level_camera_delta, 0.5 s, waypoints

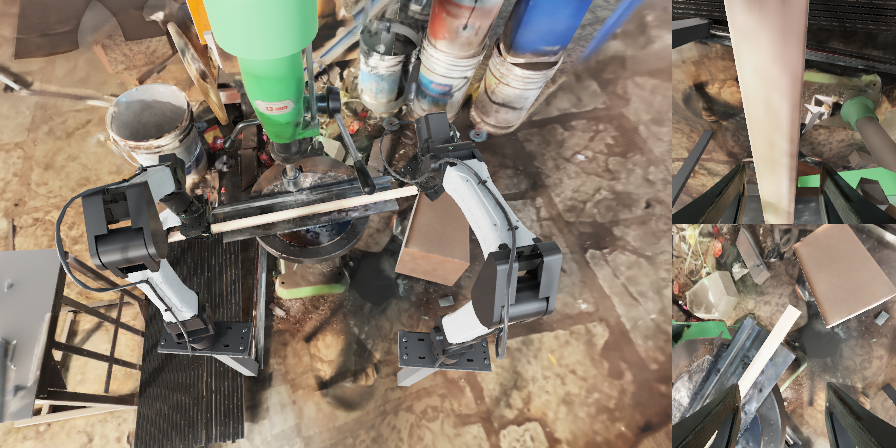R 205 723 523, 4 88 48, 72 30 -62, 55. L -344 881 471, 17 98 3, -22 1 98, 50. Camera 901, 0 88 48, 100 0 0

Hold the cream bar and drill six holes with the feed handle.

R482445449516433520501 L502503497499501500499
